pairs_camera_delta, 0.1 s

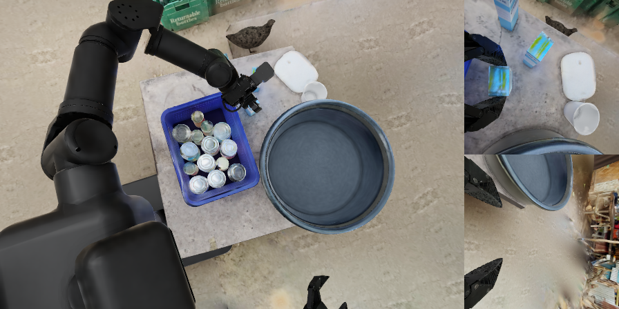R 357 443 863, 68 -35 65, 53 84 -11, 94. L 82 -218 1029, 28 -8 96, 59 80 -10, 57. Camera 1113, 1 -12 -99

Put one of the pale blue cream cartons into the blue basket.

R: grip=+1 | L: position x=-3 y=-1 z=+1 rotation rx=+0.3 ry=-0.7 rz=+0.0 grip=-42
